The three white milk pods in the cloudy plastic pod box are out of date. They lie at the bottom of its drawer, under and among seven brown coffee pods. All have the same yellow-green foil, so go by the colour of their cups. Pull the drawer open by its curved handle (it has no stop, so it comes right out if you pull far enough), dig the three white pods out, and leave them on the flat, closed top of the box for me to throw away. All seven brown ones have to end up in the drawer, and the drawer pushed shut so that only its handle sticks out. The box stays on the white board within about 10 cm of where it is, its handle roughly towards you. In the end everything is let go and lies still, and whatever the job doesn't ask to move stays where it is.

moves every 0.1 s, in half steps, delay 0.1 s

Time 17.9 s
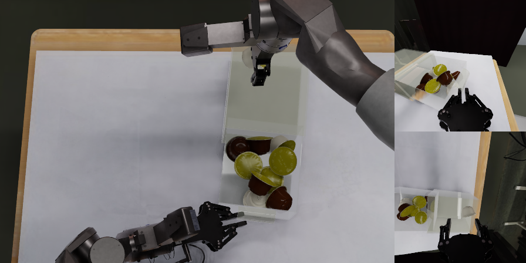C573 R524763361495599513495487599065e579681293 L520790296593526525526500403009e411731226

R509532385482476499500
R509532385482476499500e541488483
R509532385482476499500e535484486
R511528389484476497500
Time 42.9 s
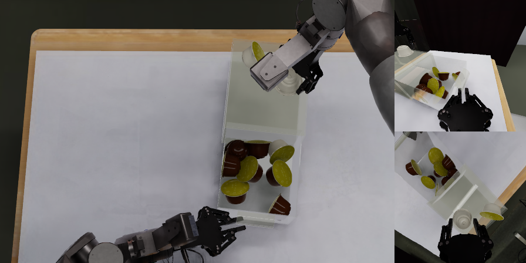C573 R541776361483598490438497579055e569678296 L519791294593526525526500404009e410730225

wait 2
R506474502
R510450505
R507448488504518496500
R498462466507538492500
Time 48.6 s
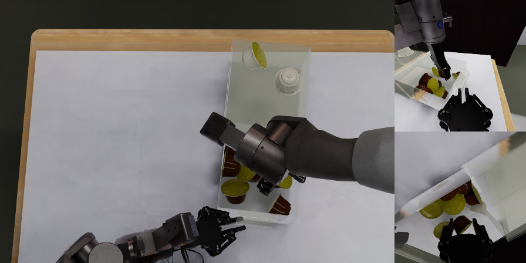C573 R537797318518598508558483580051e580679293 L519791294593526525526500404009e410730225

R494472492
R496488500
hold
hold
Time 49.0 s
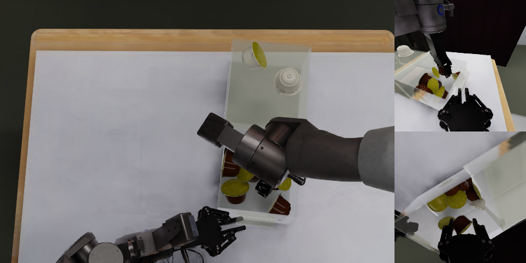C573 R535792317518598508558483580051e582677293 L519791294593526525526500404009e410730225

R484512495490506507490
R469528488481512515490
R478522493489508511490
R485518489491510513490
R479520483487512519490e502502498
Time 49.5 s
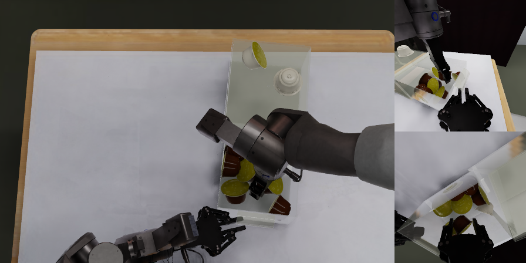C573 R531796315510599499563495577051e581679292 L519791294593526525526500404009e410730225

R489516489491510513490e498498500
R498512492493508510490
R489512487491510515490
R497514488493510514490
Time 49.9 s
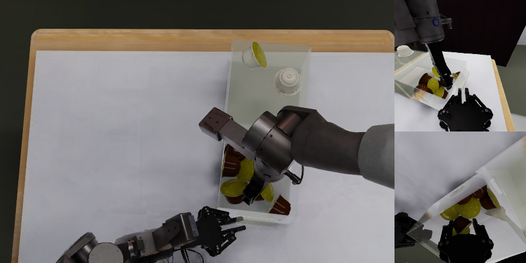C573 R528799312499600491568507573051e582679292 L519791294593526525526500404009e410730225

R498508492497506508490
R499506492496506506490
R493508490495506510490
R495510490493508510490
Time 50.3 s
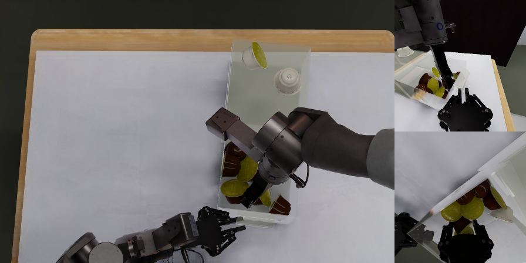C573 R527801310491599488571515569051e584681290 L519791294593526525526500404009e410730225

R497510490495508510490
R498508492497506510490
R502504494496504504490
hold
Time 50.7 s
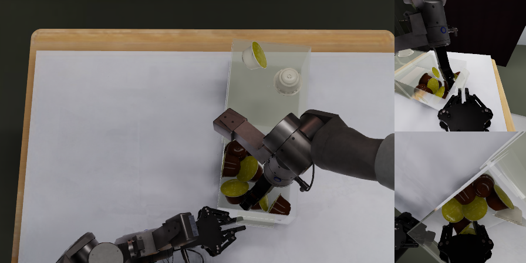C573 R526803308484598485573522565051e587682289 L519791294593526525526500404009e410730225

hold
hold
hold
R498500500500500500514
R498500500500500500507
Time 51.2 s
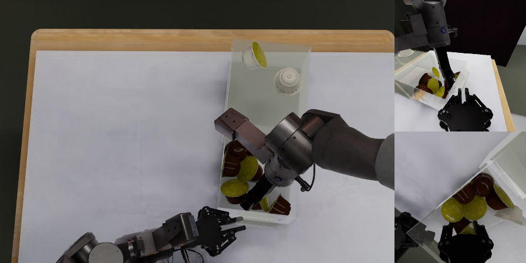C573 R526803308484598485573522565051e587682289 L519791294593526525526500404009e410730225

R498500500500500500505
hold
hold
hold
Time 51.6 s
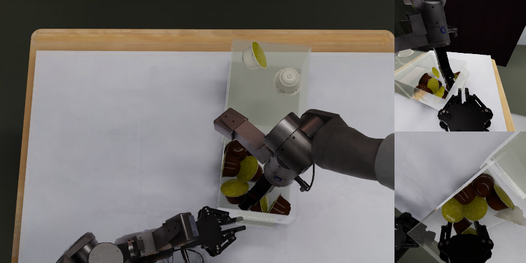C573 R526803308484598485573522565058e587682289 L519791294593526525526500404009e410730225

R502484504504498500500
R505470510508496498500
R507452516514496495500
R507440520516496495500
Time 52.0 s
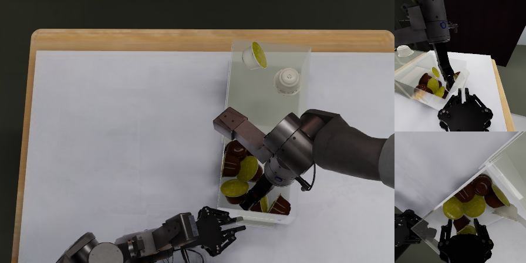C573 R527799309486598488572518567058e588680289 L519791294593526525526500404009e410730225

R508444528524492493492
R510454537533490488492
R508470536543486485480e512500493
R508482538549484481484e506514494
